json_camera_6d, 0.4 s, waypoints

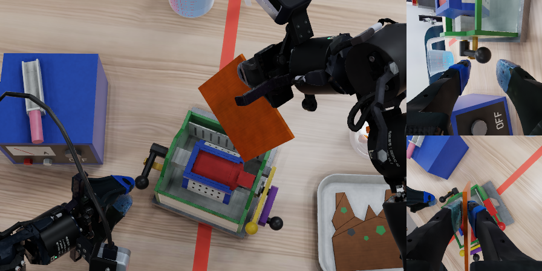R 49 -74 735, -59 -4 80, 73 -46 51, 4. L -100 74 865, 69 -40 60, -17 72 68, 28. Camera 913, 0 -33 -94
{"right": {"position": [0.049, -0.074, 0.735], "rotation": [-0.344, -0.889, -0.302, 0.729, -0.455, 0.511], "gripper": 0.004}, "left": {"position": [-0.100, 0.074, 0.865], "rotation": [0.701, 0.572, -0.426, -0.174, 0.716, 0.676], "gripper": 0.028}}

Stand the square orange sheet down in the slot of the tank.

{"right": {"position": [0.012, -0.073, 0.716], "rotation": [-0.745, -0.584, -0.322, 0.482, -0.806, 0.344], "gripper": 0.000}, "left": {"position": [-0.100, 0.074, 0.865], "rotation": [0.699, 0.573, -0.427, -0.174, 0.716, 0.676], "gripper": 0.028}}
